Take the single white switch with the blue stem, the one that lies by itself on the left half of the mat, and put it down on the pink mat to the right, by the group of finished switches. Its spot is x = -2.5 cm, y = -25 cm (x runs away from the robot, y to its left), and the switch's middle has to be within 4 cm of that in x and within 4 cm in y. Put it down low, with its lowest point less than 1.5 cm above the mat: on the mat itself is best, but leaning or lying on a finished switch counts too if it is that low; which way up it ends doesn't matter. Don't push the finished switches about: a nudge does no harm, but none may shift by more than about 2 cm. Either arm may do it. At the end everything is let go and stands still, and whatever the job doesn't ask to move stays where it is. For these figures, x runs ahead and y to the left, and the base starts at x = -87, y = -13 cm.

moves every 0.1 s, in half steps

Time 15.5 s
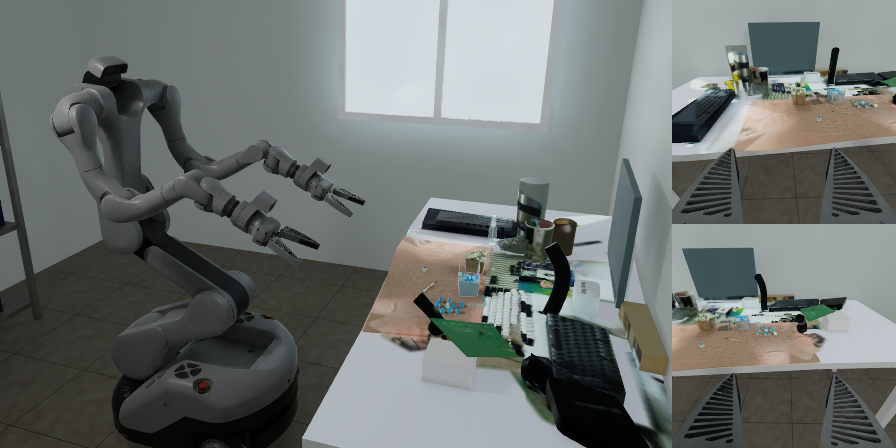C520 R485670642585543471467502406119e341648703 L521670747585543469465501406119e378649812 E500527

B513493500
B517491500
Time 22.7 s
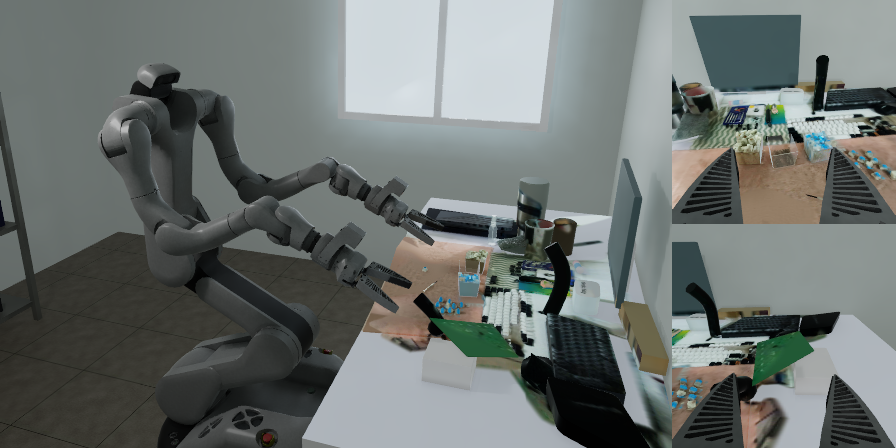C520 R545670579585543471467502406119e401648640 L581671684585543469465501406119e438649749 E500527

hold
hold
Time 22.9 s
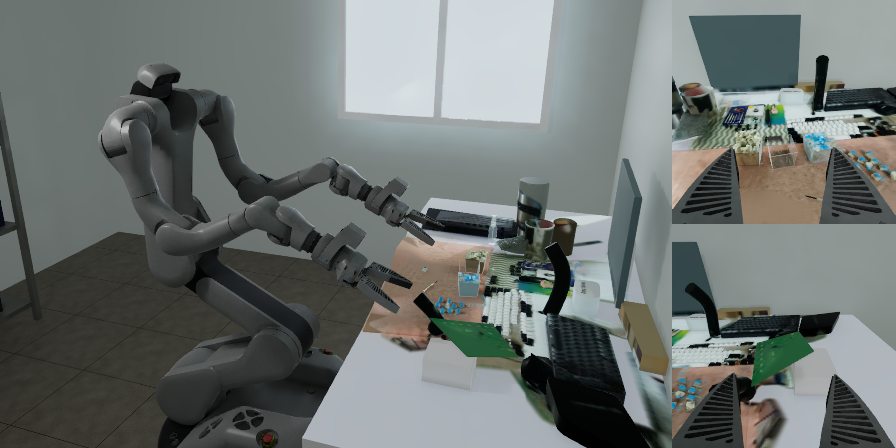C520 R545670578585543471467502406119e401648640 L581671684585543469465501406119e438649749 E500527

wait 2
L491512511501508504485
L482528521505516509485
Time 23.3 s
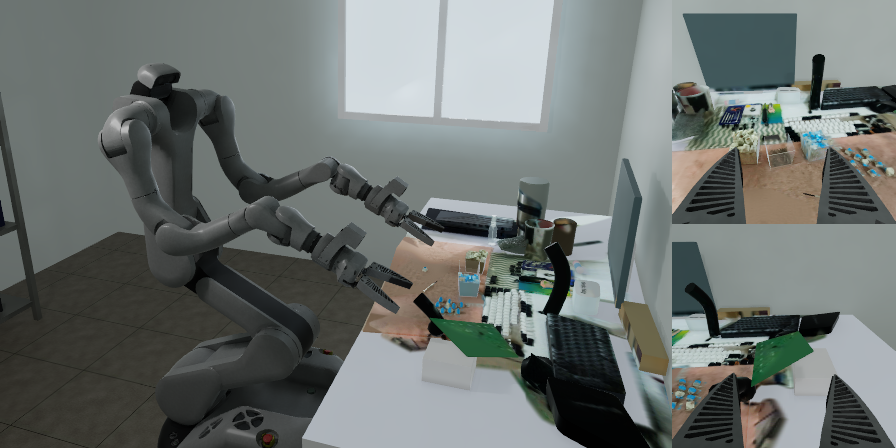C520 R545670578585543471467502406119e401648640 L580672684583545466461501408106e439648751 E500527

L473546539509520514471
L467552545510524516477
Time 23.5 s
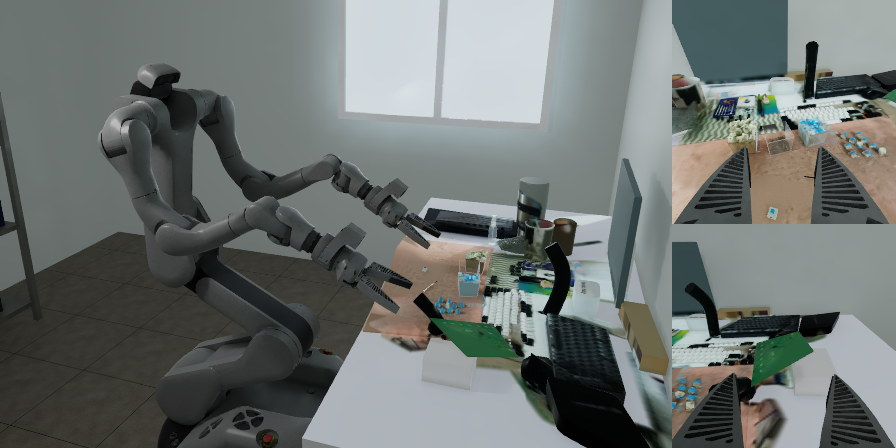C520 R545670578585543471467502406119e401648640 L577676687577549460454501411083e440647758 E500527

L478538539508516510492
L482536538507514508477
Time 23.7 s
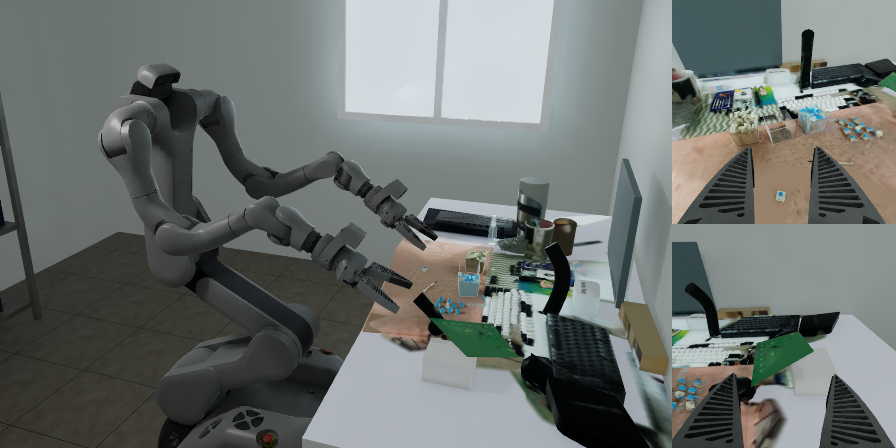C520 R545670578585543471467502406119e401648640 L575680691573553457448502414071e441645764 E500527

L476538529506518511476
L481534532508514510491
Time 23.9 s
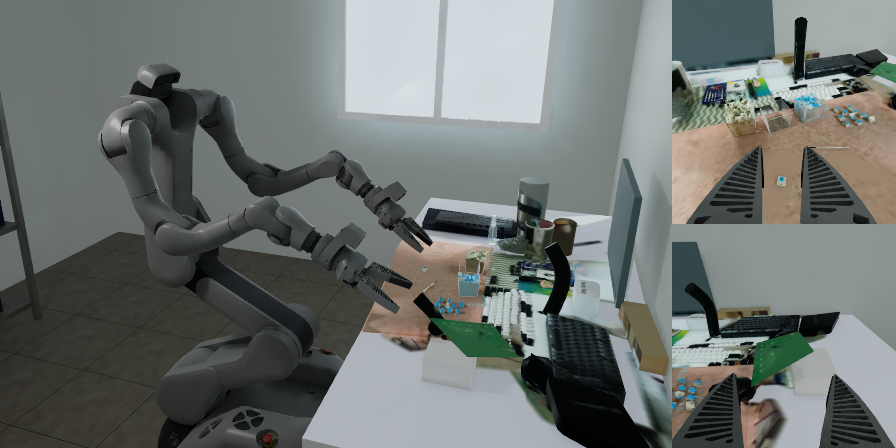C520 R545670578585543471467502406119e401648640 L573683693569556454444501417052e441644767 E500527

L487526524505512507500
L487520517504510505484
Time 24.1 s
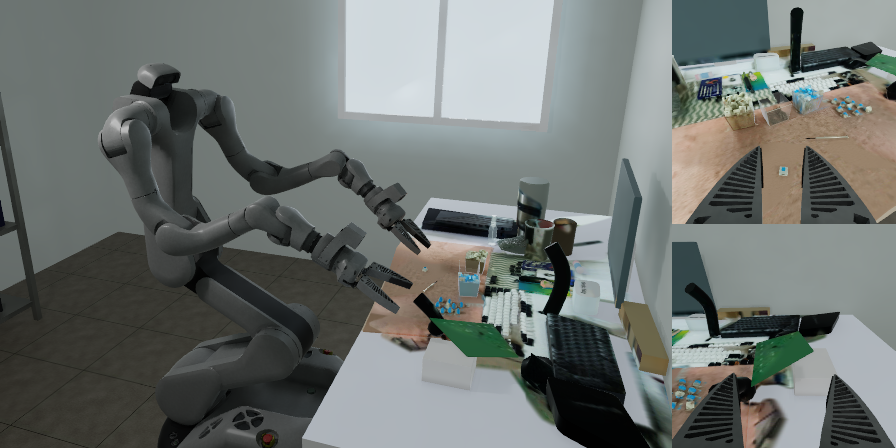C520 R545670578585543471467502406119e401648640 L571685695566558452441501420054e442642771 E500527

L491516516504508505484
L491514510501508504494
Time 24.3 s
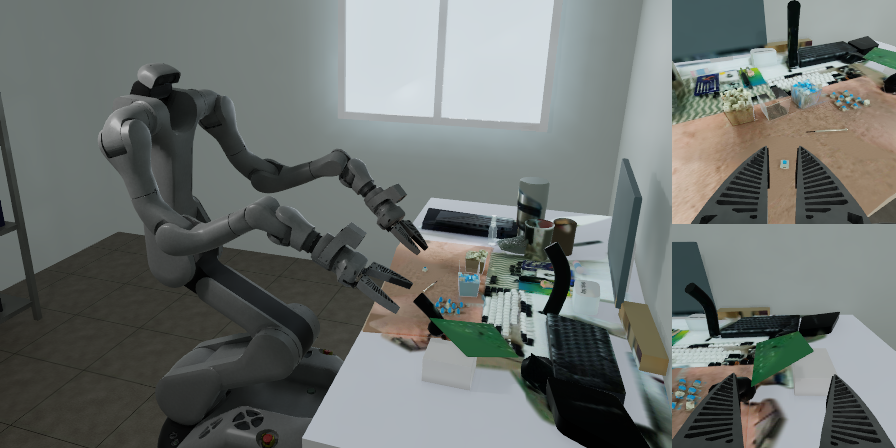C520 R545670578585543471467502406119e401648640 L570687697563560451438501422036e443640773 E500527

L493510509501506504500
L492510507
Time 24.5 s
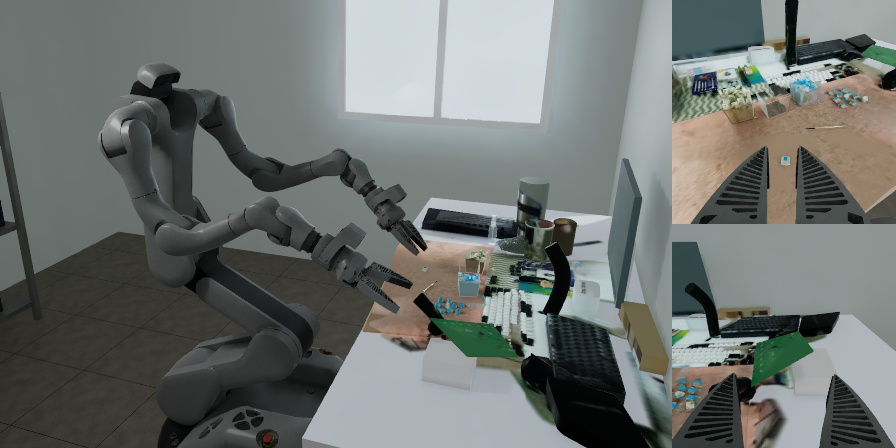C520 R545670578585543471467502406119e401648640 L570688698562561450436501423037e444639774 E500527

L492510507501504504500
L492512507501506504500
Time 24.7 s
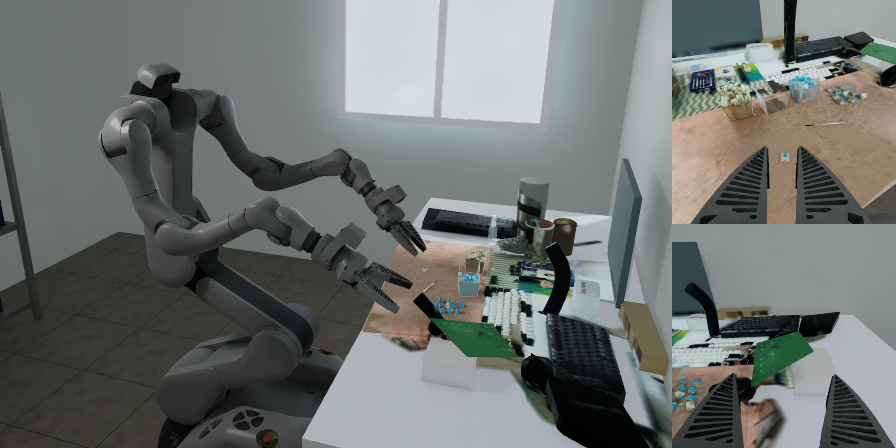C520 R545670578585543471467502406119e401648640 L569689698561562450436501423037e444639775 E500527

L494508506
L497502503
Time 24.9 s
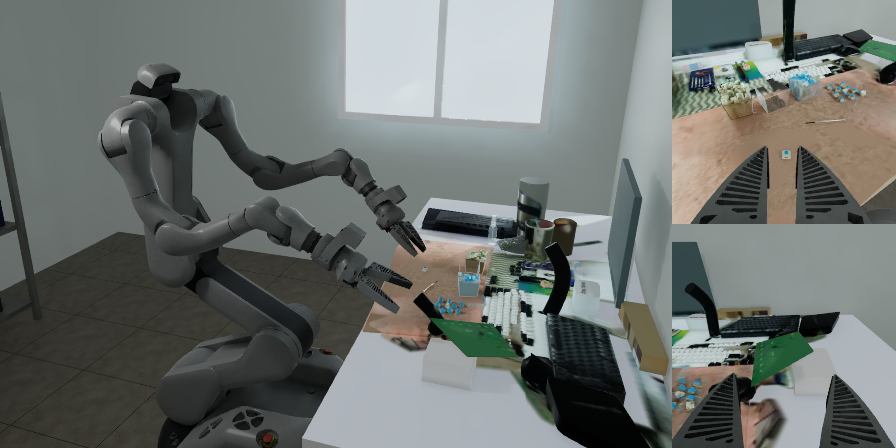C520 R545670578585543471467502406119e401648640 L569690699560562449435501424037e444638776 E500527

L496502499
hold
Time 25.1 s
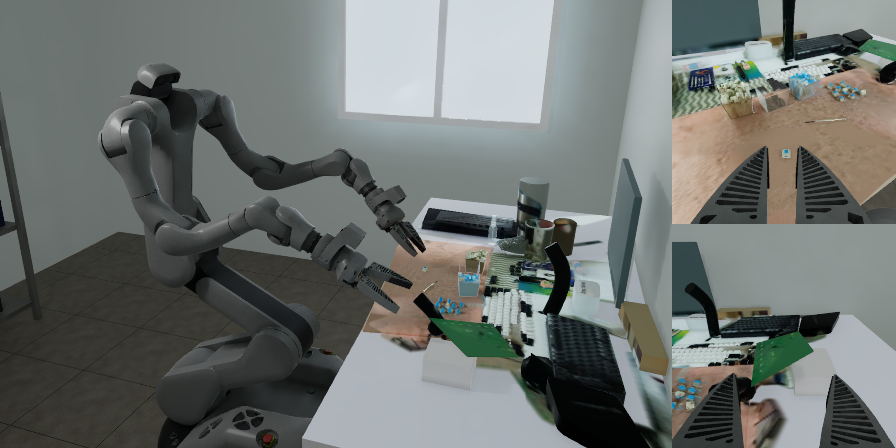C520 R545670578585543471467502406119e401648640 L569690699559562449434501424037e444638776 E500527

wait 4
L509510490500502500500
L517520481
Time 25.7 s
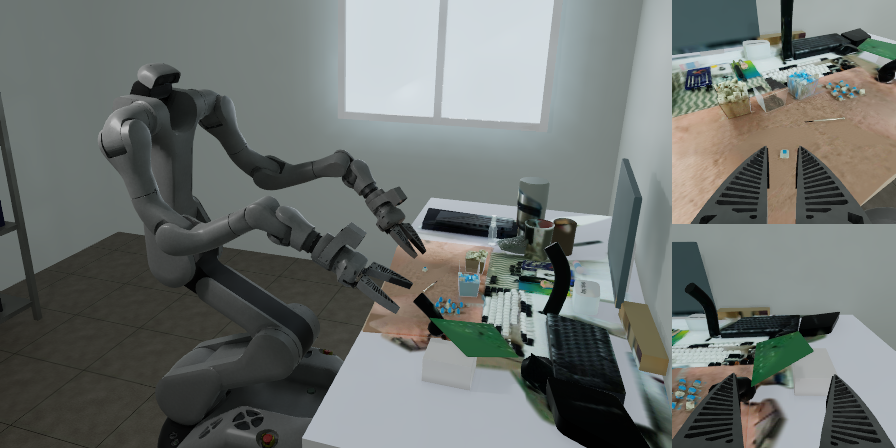C520 R545670578585543471467502406119e401648640 L569692698559562448434500425037e445638775 E500527

L521528476500504500496
L525532474
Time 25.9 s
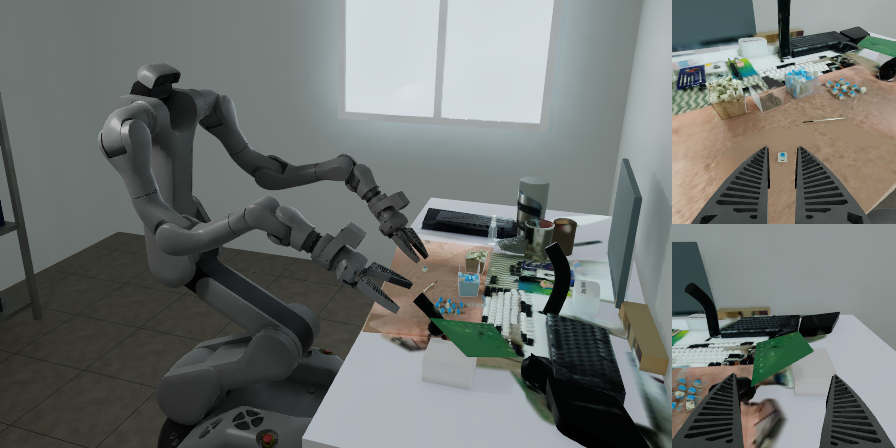C520 R545670578585543471467502406119e401648640 L571695695558562447433500426034e447637774 E500527

L521528482
L514522487
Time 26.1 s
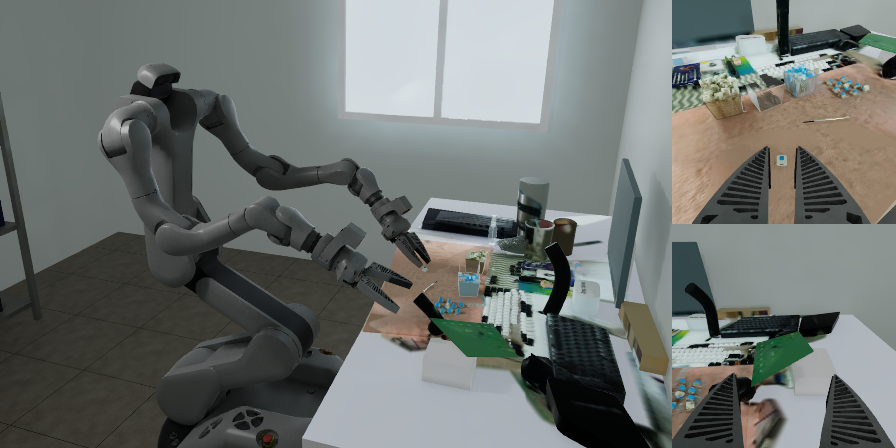C520 R545670578585543471467502406119e401648640 L573698693558562447432500426033e448637772 E500527

L509518495
L505514496
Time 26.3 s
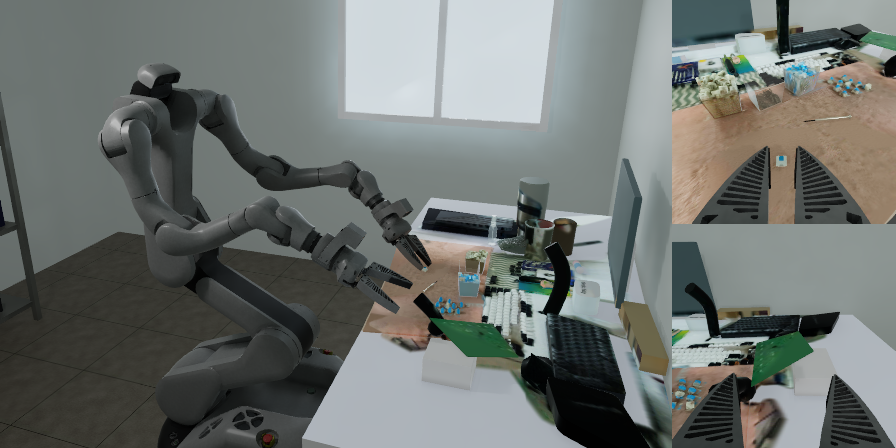C520 R545670578585543471467502406119e401648640 L573699693558562447432500426033e449637771 E500527

L504510499
L504506499
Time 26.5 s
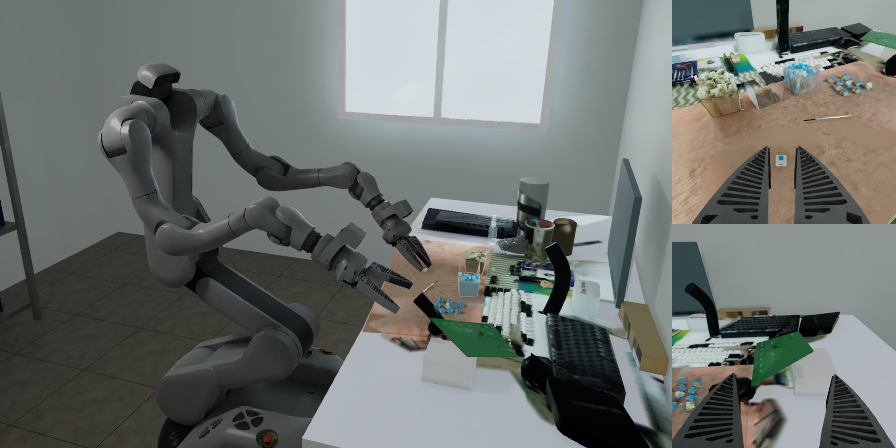C520 R545670578585543471467502406119e401648640 L573700692558562447432500426033e449637771 E500527

L504504501
L503504501
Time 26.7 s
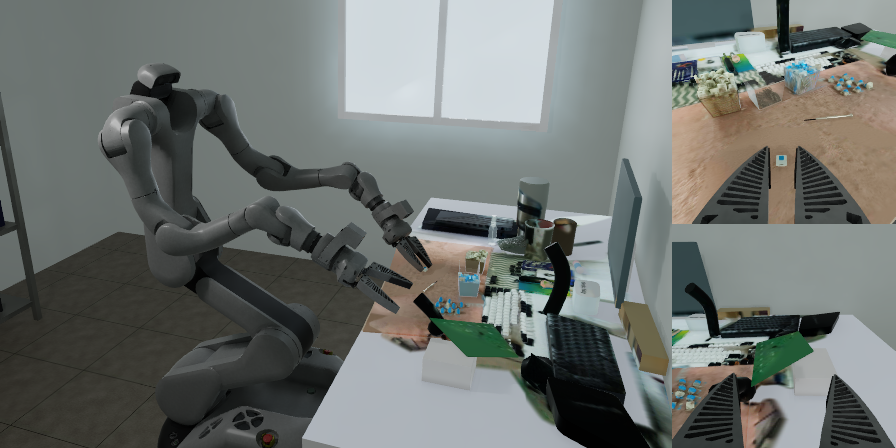C520 R545670578585543471467502406119e401648640 L574700692558562447432500426033e449637771 E500527

L503502501502500499473
L503502501502500499473
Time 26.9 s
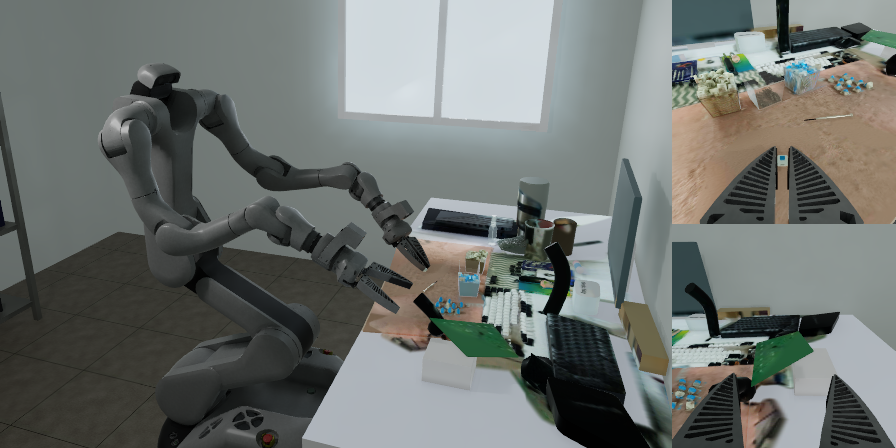C520 R545670578585543471467502406119e401648640 L574701692558562447432500426012e449637771 E500527

L503502501502500499493
hold
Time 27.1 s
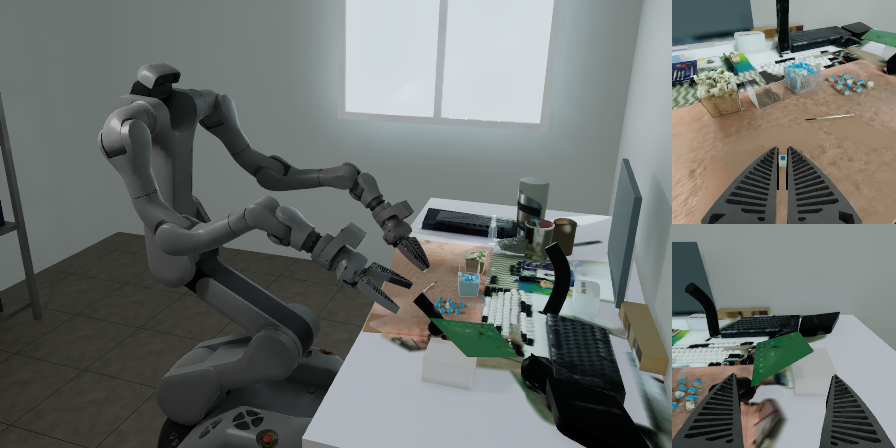C520 R545670578585543471467502406119e401648640 L574701692558562447432500426010e449637771 E500527

hold
hold
L500488500
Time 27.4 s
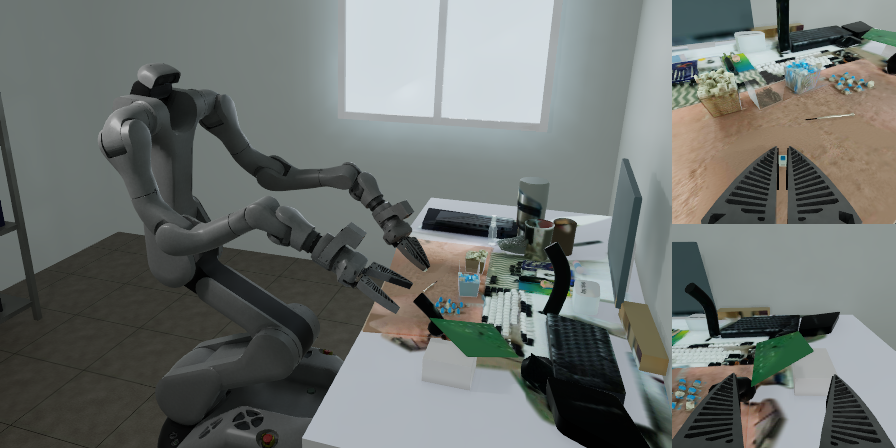C520 R545670578585543471467502406119e401648640 L574700692558562447432501426011e449636770 E500527

L500476500
L501458496
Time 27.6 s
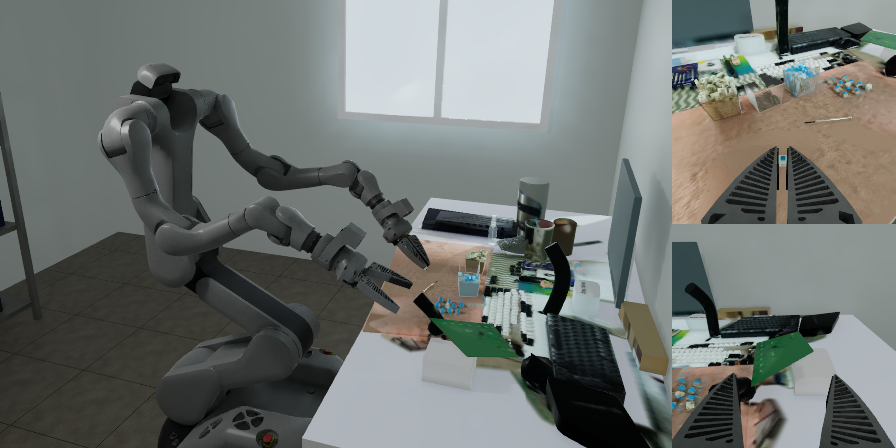C520 R545670578585543471467502406119e401648640 L574698692558562448432501426011e449636771 E500527

L499446492
L500462494
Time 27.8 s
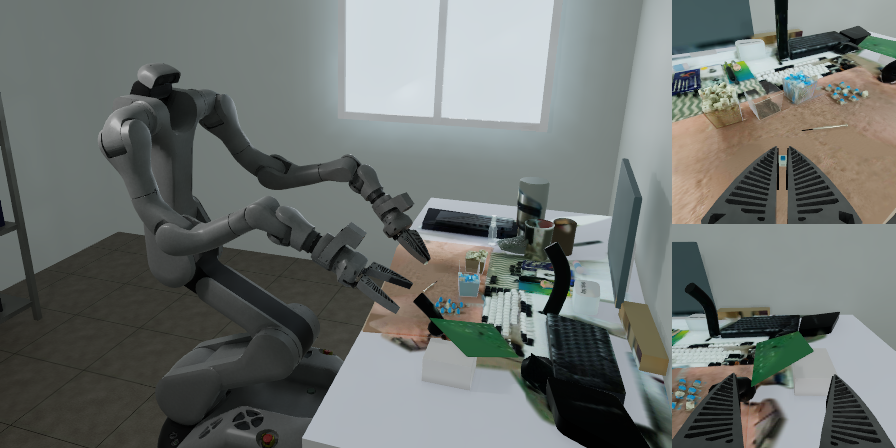C520 R545670578585543471467502406119e401648640 L574693691558562448432501426011e450636771 E500527

L499486498
hold
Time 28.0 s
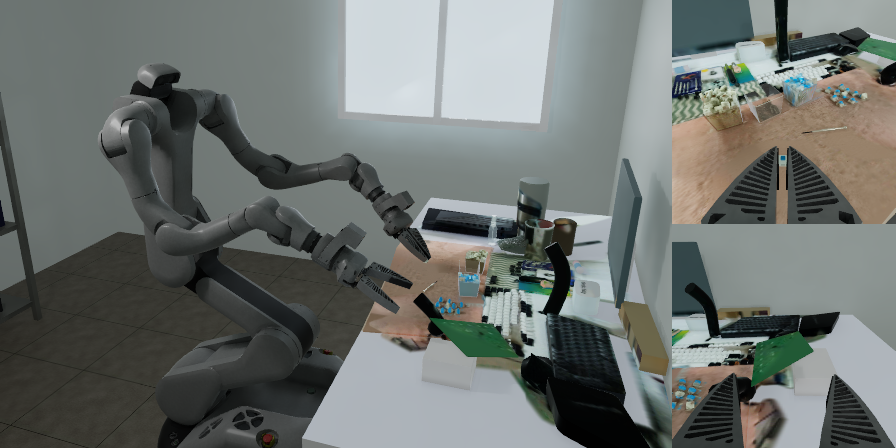C520 R545670578585543471467502406119e401648640 L574692691558562448432501426011e450635771 E500527

hold
L497496480
L496494459
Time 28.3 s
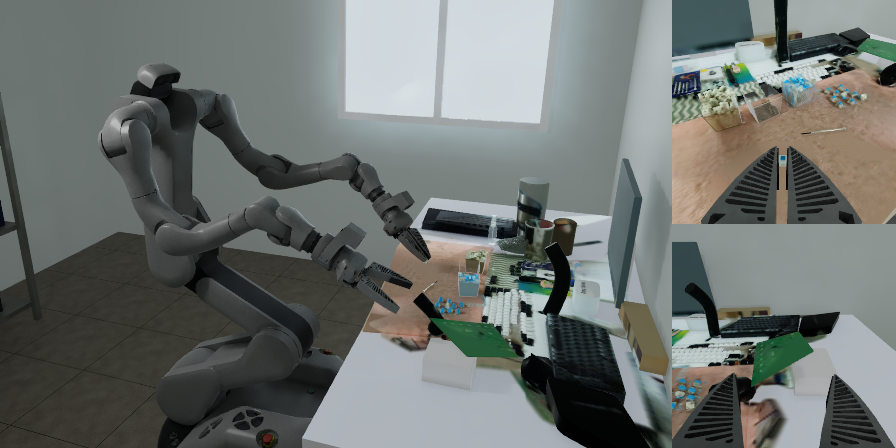C520 R545670578585543471467502406119e401648640 L574692689558562448432501426011e451636769 E500527

L495492436
L494492428
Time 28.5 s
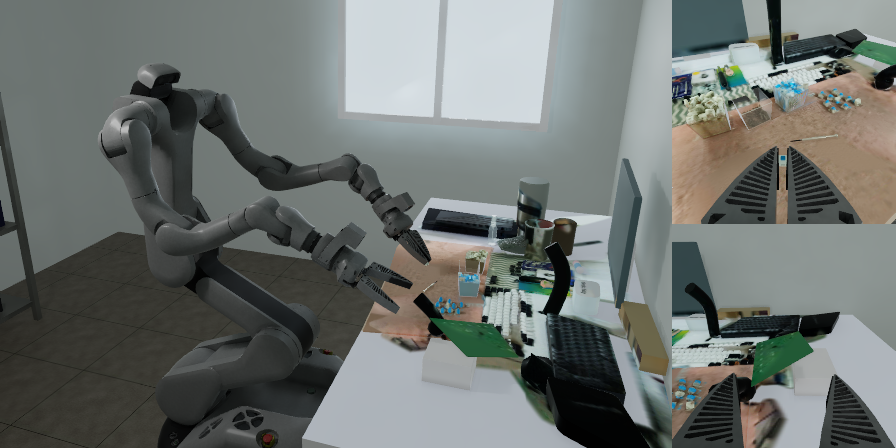C520 R545670578585543471467502406119e401648640 L573691682558562447432501426011e452636766 E500527

L495492430
L495494432
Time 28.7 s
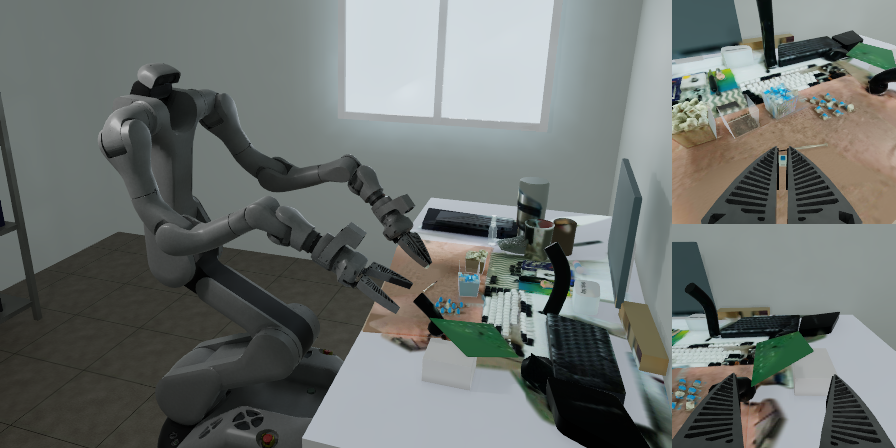C520 R545670578585543471467502406119e401648640 L573691675558562447432501426011e453636761 E500527

L497496429500498500490
L495496430
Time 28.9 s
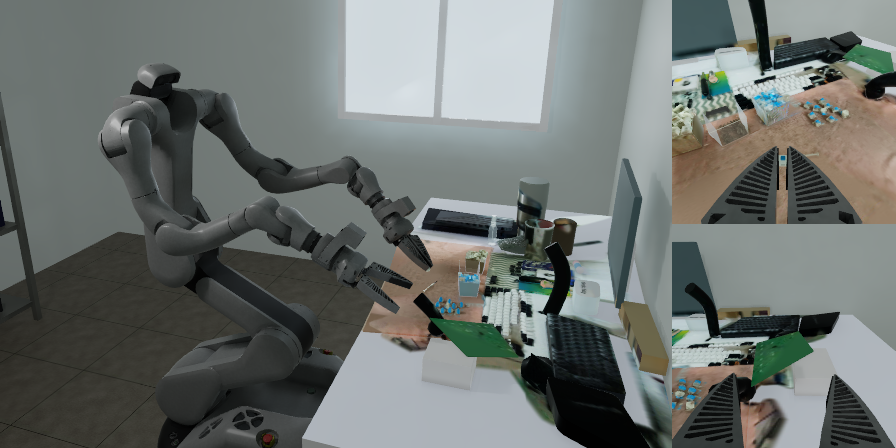C520 R545670578585543471467502406119e401648640 L572690669558562448433501426010e454636757 E500527

L494498428
L494498428
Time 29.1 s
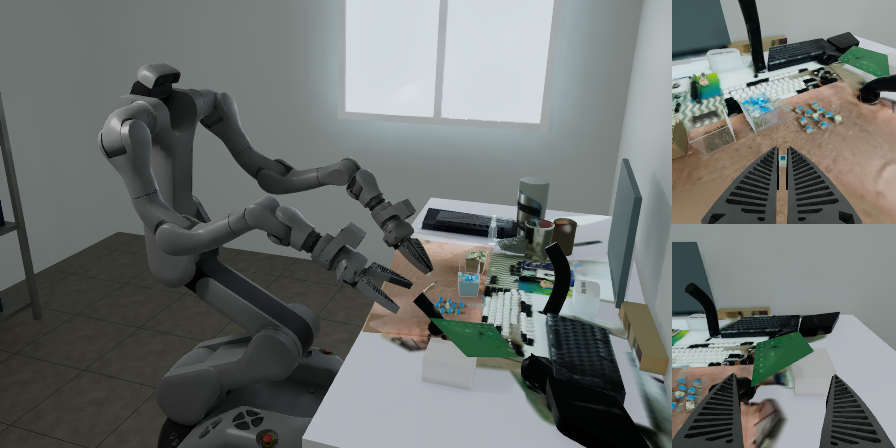C520 R545670578585543471467502406119e401648640 L572691662558562448433501426010e455636752 E500527

L495496430
L497500429500498500490
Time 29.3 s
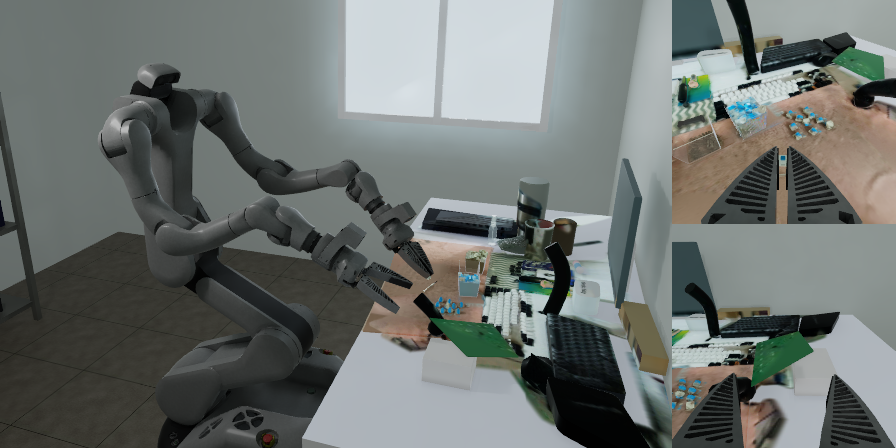C520 R545670578585543471467502406119e401648640 L571691655558563448433501426010e456635747 E500527

L496502427
L493502426
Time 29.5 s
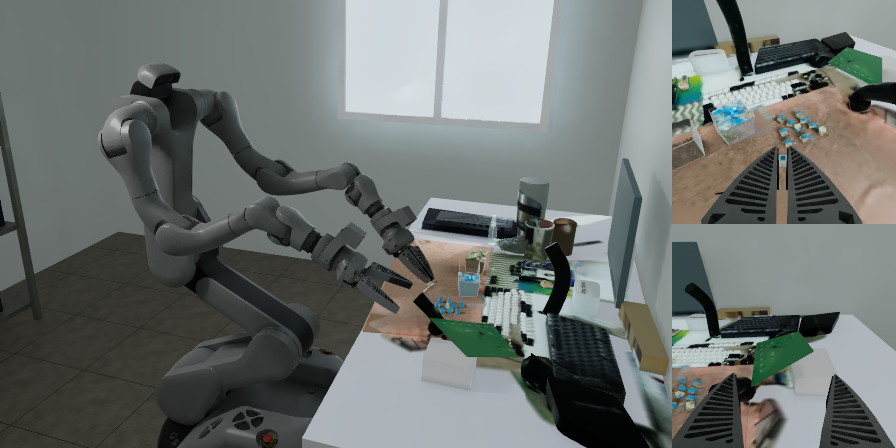C520 R545670578585543471467502406119e401648640 L571691650558563449434501425010e456635743 E500527

L498498456
L500510470
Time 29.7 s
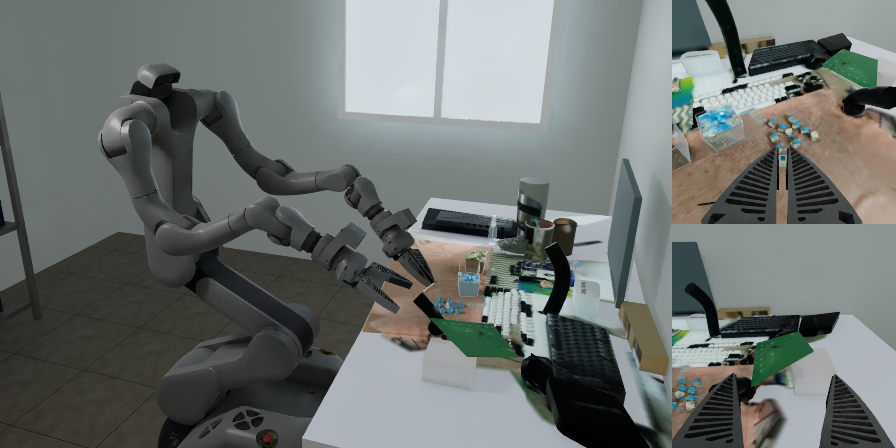C520 R545670578585543471467502406119e401648640 L570692644558563448434500425010e457634740 E500527

L502522474
L497522473
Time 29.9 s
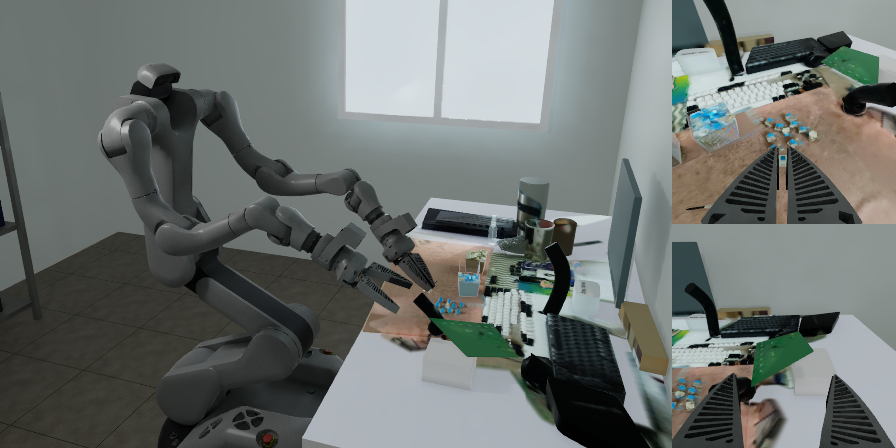C520 R545670578585543471467502406119e401648640 L570695642558563448434500425010e457633738 E500527

L498516477
L500512483
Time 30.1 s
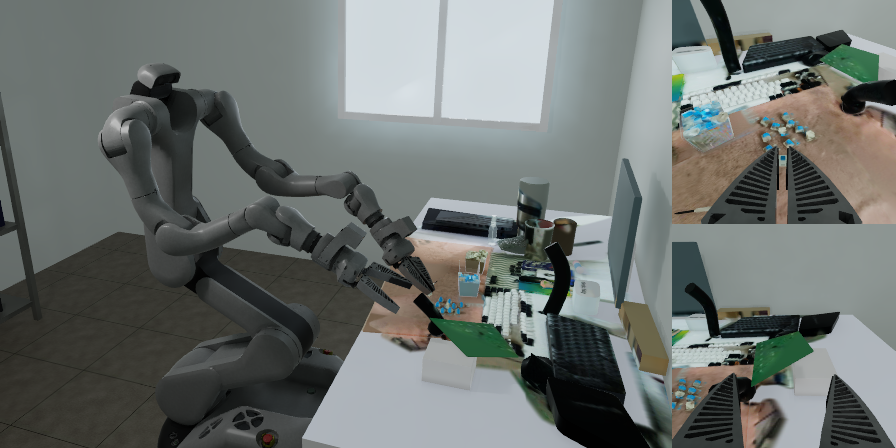C520 R545670578585543471467502406119e401648640 L570696640558563448434500425010e457633737 E500527

L500512489
L501512496
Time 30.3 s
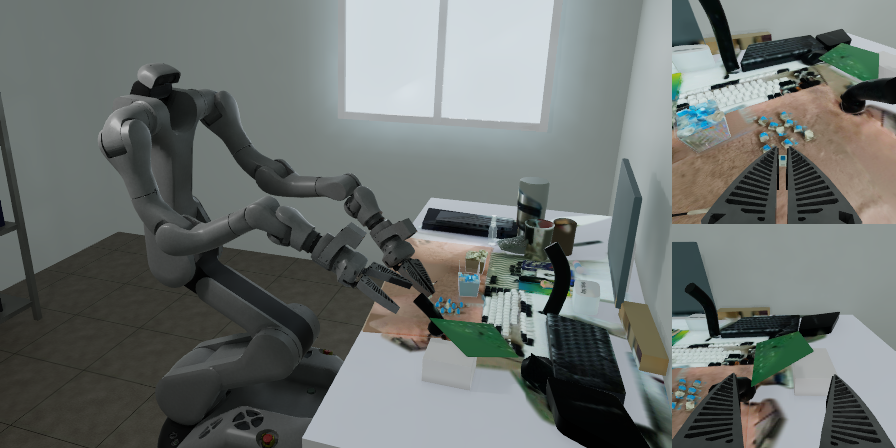C520 R545670578585543471467502406119e401648640 L570697639558563448434500425010e457632736 E500527

L501512497
L499512498
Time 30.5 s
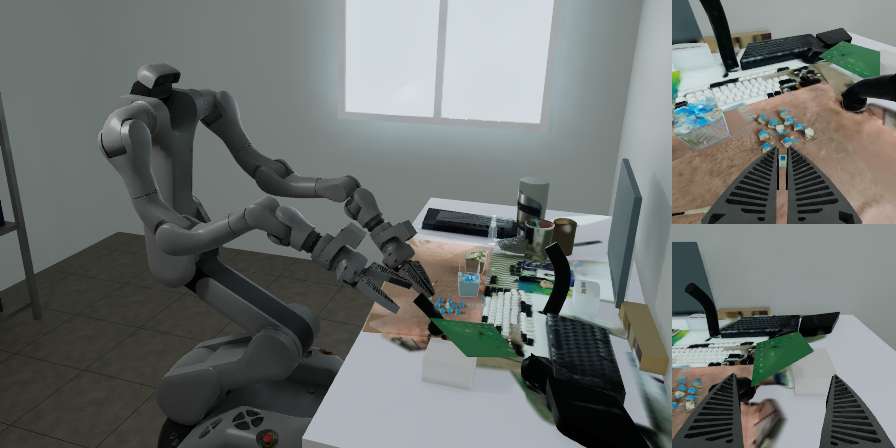C520 R545670578585543471467502406119e401648640 L570699639558563448434500425010e457632736 E500527

L499512498
L500512500
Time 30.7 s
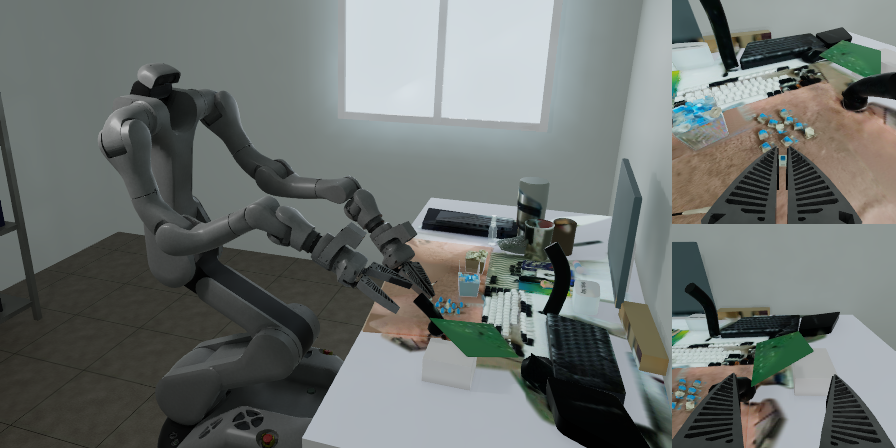C520 R545670578585543471467502406119e401648640 L570700639558563448434500425010e457632736 E500527

L500510500
L500504500
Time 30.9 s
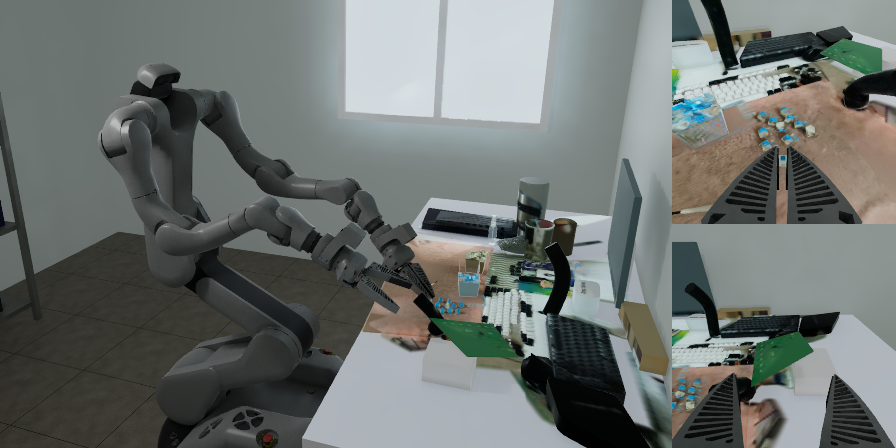C520 R545670578585543471467502406119e401648640 L570701639558563448434500425010e457632736 E500527

hold
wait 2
L499500498502500499516
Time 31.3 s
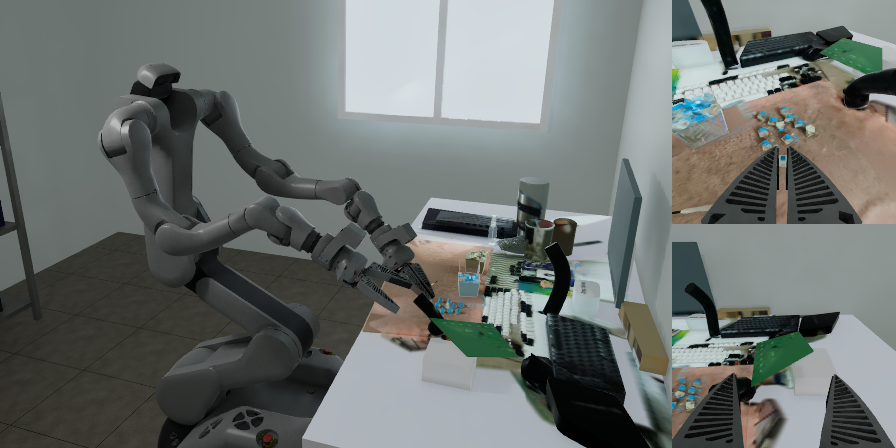C520 R545670578585543471467502406119e401648640 L570701639558563448434500425010e457632736 E500527

L499498498500500500516
L499496498500500500514
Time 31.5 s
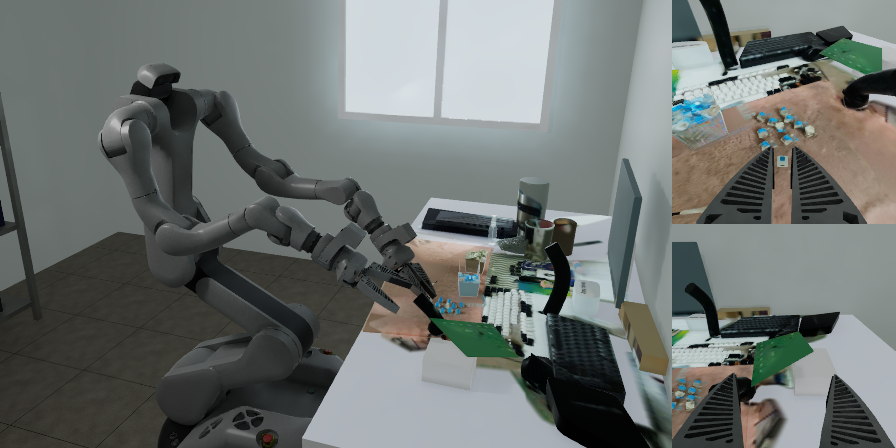C520 R545670578585543471467502406119e401648640 L570700639559563449434501425024e457632736 E500527

L500494500
L495476504
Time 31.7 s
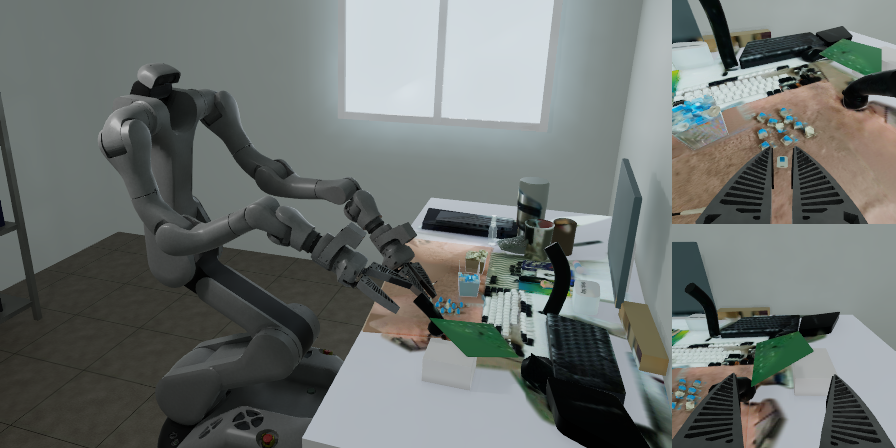C520 R545670578585543471467502406119e401648640 L570699639559563449434501425025e457633736 E500527

L491460510
L478446522
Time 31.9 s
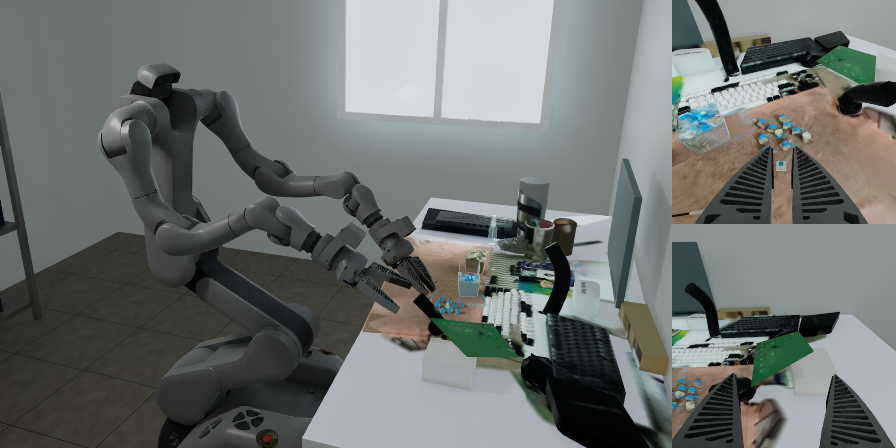C520 R545670578585543471467502406119e401648640 L569695639559562448433501425025e457633736 E500527

L469438532
L479464524
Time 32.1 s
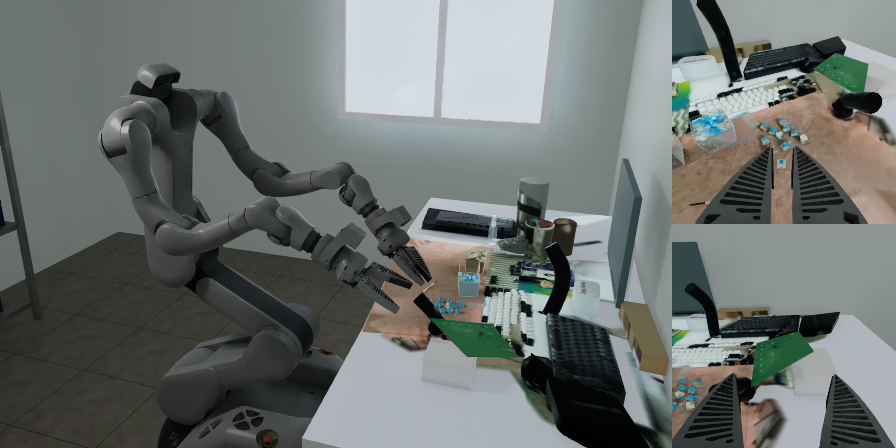C520 R545670578585543471467502406119e401648640 L567688642559562448433501425025e455635739 E500527

L492494513
L498506507
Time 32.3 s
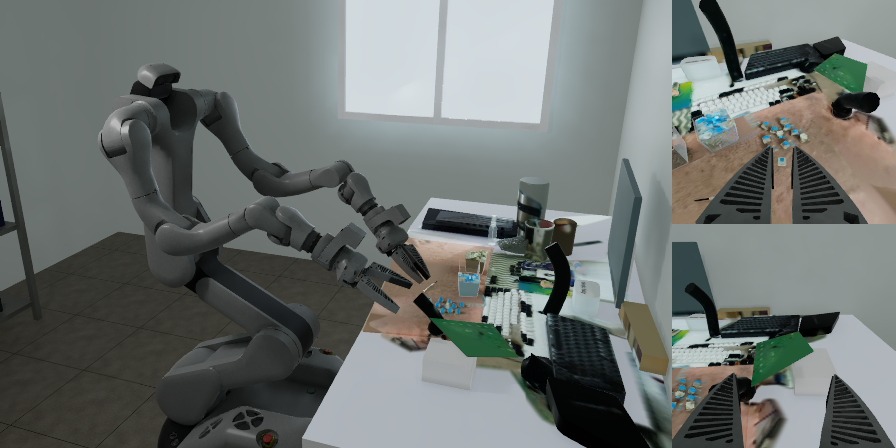C520 R546670578585543471467502406119e401648640 L566687643559562448434501425025e454636740 E500527

L499502504
L499502504
L499502504
